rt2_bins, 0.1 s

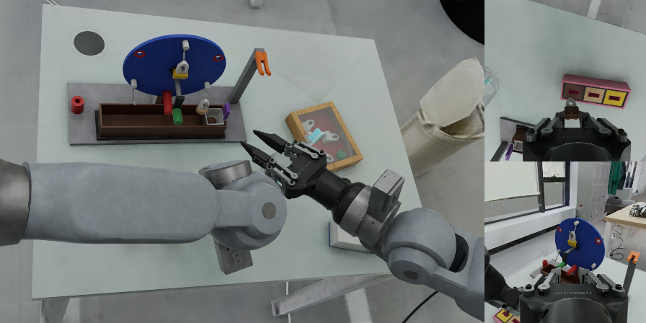R 503 -82 222, 72 60 -34, 64 -77 0, 30. L 460 6 85, 40 0 -92, -25 96 -11, 23. Camera 161 195 880, 40 -33 -86, -13 -94 31

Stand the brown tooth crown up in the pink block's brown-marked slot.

0 128 128 129 128 128 128 180 127 127 128 135 124 122 231
